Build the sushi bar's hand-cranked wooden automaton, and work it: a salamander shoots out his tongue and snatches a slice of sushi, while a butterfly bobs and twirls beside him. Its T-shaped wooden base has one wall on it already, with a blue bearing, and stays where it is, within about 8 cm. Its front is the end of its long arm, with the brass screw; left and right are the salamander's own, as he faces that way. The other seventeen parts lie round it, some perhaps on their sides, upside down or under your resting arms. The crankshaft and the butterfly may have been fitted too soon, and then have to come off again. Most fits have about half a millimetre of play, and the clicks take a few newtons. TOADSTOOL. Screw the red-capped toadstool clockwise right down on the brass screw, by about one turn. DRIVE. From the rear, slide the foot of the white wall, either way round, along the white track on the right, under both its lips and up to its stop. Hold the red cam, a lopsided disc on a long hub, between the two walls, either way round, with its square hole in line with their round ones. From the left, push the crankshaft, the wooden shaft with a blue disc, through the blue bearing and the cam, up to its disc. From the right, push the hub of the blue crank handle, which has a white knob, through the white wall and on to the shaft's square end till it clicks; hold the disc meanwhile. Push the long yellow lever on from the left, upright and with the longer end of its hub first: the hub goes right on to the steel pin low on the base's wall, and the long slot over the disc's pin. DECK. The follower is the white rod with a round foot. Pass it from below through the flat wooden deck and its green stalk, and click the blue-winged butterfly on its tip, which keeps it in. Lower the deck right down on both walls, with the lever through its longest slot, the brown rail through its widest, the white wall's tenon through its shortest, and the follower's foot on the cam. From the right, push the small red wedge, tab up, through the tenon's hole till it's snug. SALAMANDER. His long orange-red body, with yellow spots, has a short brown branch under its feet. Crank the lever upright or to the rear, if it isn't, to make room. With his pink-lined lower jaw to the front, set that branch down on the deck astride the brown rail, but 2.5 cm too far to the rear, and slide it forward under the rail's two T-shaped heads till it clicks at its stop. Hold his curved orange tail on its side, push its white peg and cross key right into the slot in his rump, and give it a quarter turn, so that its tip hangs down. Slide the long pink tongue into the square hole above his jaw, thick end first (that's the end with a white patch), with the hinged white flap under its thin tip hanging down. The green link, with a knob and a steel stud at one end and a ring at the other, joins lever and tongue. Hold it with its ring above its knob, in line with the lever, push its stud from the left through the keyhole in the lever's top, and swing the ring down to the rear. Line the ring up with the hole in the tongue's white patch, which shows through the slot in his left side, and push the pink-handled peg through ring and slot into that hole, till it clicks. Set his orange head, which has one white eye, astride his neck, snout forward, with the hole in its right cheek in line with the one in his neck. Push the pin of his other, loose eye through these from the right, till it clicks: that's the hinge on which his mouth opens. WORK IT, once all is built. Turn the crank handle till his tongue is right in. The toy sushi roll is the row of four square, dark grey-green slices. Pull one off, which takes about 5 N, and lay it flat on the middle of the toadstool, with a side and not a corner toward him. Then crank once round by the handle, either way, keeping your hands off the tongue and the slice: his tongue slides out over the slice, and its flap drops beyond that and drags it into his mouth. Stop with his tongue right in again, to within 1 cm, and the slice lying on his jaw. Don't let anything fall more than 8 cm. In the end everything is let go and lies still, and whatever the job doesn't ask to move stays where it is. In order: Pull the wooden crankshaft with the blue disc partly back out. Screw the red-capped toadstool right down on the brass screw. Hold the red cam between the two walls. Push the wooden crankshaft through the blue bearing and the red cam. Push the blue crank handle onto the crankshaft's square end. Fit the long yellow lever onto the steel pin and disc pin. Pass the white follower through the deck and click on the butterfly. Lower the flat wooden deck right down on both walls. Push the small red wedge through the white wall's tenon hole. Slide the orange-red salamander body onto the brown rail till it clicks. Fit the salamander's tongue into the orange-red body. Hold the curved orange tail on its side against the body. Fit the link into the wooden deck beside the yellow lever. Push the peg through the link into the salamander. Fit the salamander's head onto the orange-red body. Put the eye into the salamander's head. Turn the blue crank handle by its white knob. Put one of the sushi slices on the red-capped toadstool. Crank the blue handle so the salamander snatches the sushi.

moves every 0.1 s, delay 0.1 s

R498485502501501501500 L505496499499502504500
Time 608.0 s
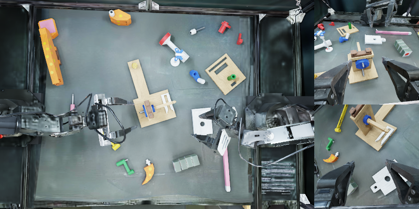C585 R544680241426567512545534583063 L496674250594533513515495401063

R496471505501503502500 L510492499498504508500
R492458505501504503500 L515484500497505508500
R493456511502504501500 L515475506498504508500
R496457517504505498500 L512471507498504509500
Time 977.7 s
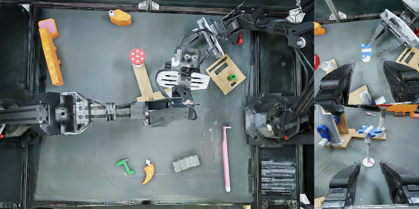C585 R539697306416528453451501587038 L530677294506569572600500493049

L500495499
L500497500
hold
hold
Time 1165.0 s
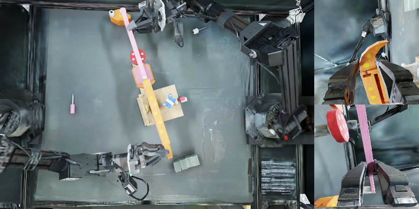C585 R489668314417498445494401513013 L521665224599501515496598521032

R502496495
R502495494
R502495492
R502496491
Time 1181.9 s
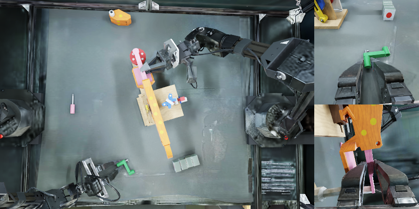C585 R499668283416498445494401513013 L482708205583539540543502410013

L499501501500500501488
L499501500500500501488
L499490500
L499479500
L499469500
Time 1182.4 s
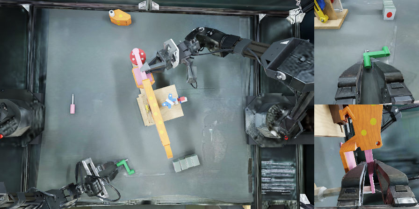C585 R499668283416498445494401513013 L481707205582541541543504410013

L500462500
L500471500
L500482500
L500489501
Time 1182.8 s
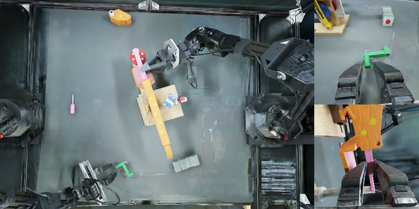C585 R499668283416498445494401513013 L481700205581542541543504410013

L501490500
L501491500
L500493500
L501495499
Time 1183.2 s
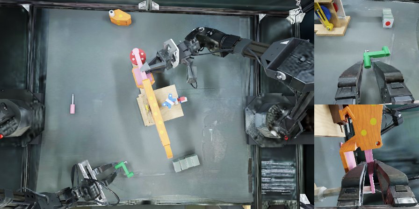C585 R499668283416498445494401513013 L481698206582541540543503410013

L500498499
hold
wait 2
L508494507493497502490
L516488516486493504490
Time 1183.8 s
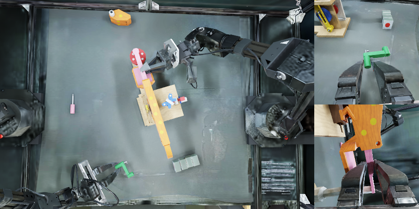C585 R499668283416498445494401513013 L482697205582542539543502410013

L521484524480490505490
L522483527478490505490
L520483522477492504490
L519483520477493504490
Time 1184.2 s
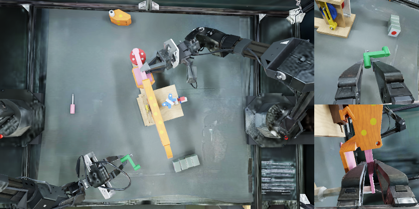C585 R499668283416498445494401513013 L488692214574556536553483417013

L517485517476495503490
L517485515475497502490
L515486511475499501490
L512488510475500500490
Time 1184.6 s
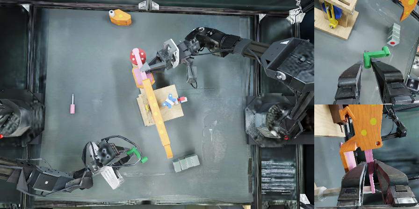C585 R499668283416498445494401513013 L493687220571567521557463427013

L509491507476502500490
L508492505476503499490
L506493502476504497490
L505494501476504496490
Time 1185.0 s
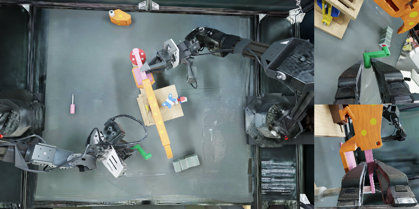C585 R499668283416498445494401513013 L495684223572569500555443439012

L503494500476504494490
L503494499476504493490
L501495499477503491490
L501495501477502490490
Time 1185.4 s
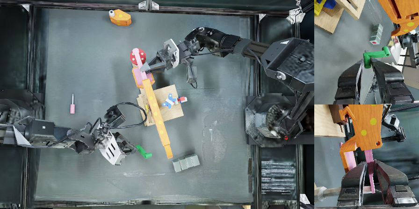C585 R499668283416498445494401513013 L495682222576561478547425454012

L501494505476499489490
L500495510478498488490
L500494516480495486490
L500490522482492485490
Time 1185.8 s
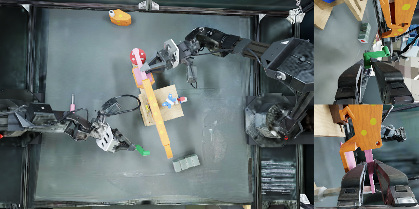C585 R499668283416498445494401513013 L495679225585541466534409475012

L500488529485490484490
L500485534487488483490
L498484539490486482490
L497485540492486484490
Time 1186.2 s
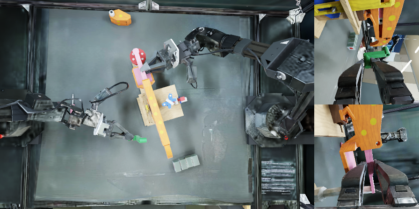C585 R499668283416498445494401513013 L494674235594518472517402493012

L497490531495489488490
L497493527497490491490
L497494524498491492490
L498495523498491493490
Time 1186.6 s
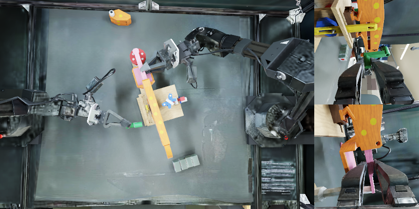C585 R499668283416498445494401513013 L492669244598504483504400498012

L498496521498492494490
L499498517499494495490
L499500514499495497490
L502502512500496498490
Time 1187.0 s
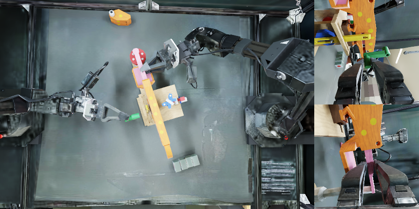C585 R499668283416498445494401513013 L492667248599498489498400499012

L505503510500497499490
L507501511500497498490
L509499511500497498490
L510498511500497497490
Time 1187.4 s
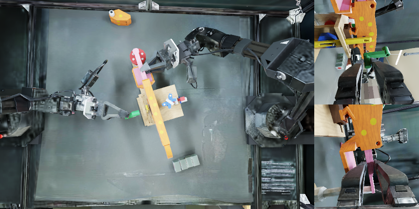C585 R499668283416498445494401513013 L492668250600498491498400499012

L508498509500498498490
L506499508
L505499507
L505499506
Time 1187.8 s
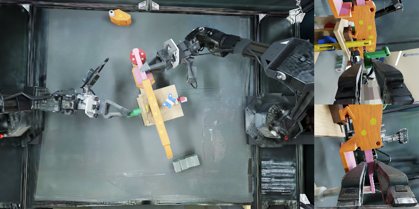C585 R499668283416498445494401513013 L493668251600498491498400499012

L505499506
L505500505
L503499504
L502499503
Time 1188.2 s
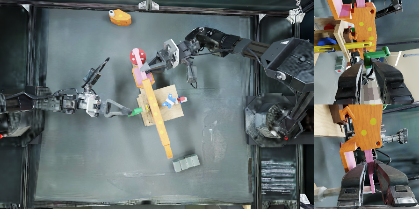C585 R499668283416498445494401513013 L494668252600497492497400499012

L501499502
hold
hold
hold
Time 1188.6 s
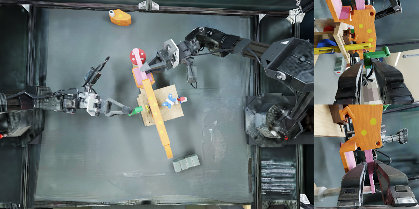C585 R499668283416498445494401513013 L494667252600496492496400499012

hold
L502500500
L503501501
L504501501501499501490
L504501502
L504500500
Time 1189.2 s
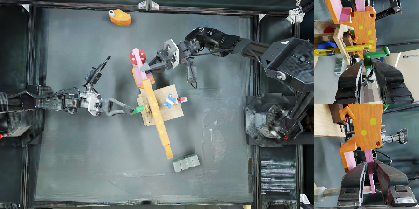C585 R499668283416498445494401513013 L495668253600497494497400498012

L504500499501499501490
L503501499
L501500497
L500500495
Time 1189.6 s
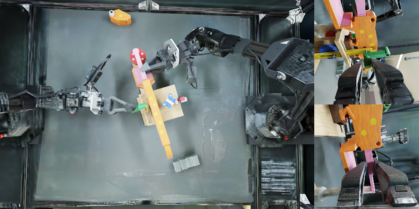C585 R499668283416498445494401513013 L496668255600498496498400498012

L500499495
L500500496
L500499496
L500499497
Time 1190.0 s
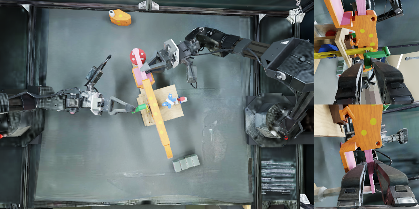C585 R499668283416498445494401513013 L496668254600498495498400497012

hold
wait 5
L501499500
L503499500
L504499500
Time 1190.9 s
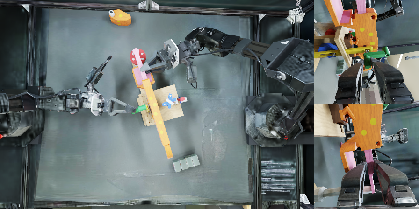C585 R499668283416498445494401513013 L497668254600498495498400497012

L505499500
L504501501
L504501500
L505501501
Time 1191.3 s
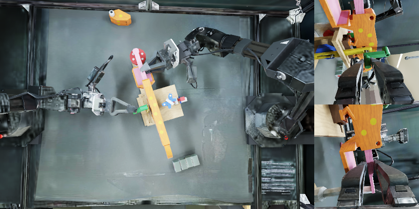C585 R499668283416498445494401513013 L498667254600498495498400497012

L505502503
L506502503
L506502503
L505500503
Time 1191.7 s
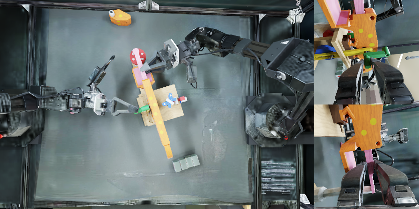C585 R499668283416498445494401513013 L499668254600498494498400497012

L503501502
L502501502
L502502501
L503501502
L501501501
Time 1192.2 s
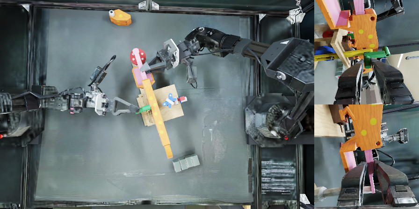C585 R499668283416498445494401513013 L500668254600498494498400497012

hold
hold
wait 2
L501501501499500500490
L502500501
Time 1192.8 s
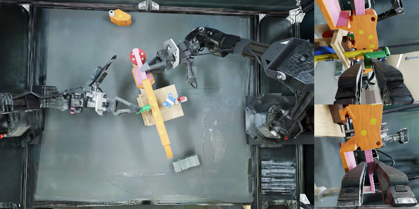C585 R499668283416498445494401513013 L500668254600498494497400498012

L502501501498500501490
L502500500
L502500501
hold
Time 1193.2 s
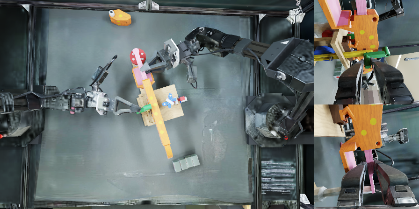C585 R499668283416498445494401513013 L500668254600498494498400500012

hold
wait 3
L500500500508500502490
L500499500516499503490
L501498500520499504490
